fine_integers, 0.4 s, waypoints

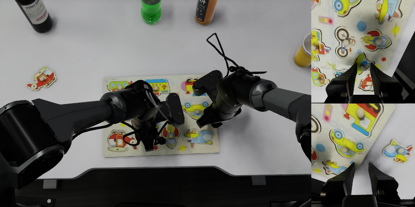R 253 -163 19, 0 0 -100, 52 -85 0, 34. L 222 29 19, -1 1 -100, -98 -19 1, 33. Camera 5 1 853, 32 0 -95, 0 -100 0
25263,-16268,1884,30239,8514,-16,3364,22177,2890,1885,24276,-19933,-163,3284

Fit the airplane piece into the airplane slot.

26263,-16272,5884,30107,8708,-371,3368,22180,3890,5885,24351,-19823,-277,3422
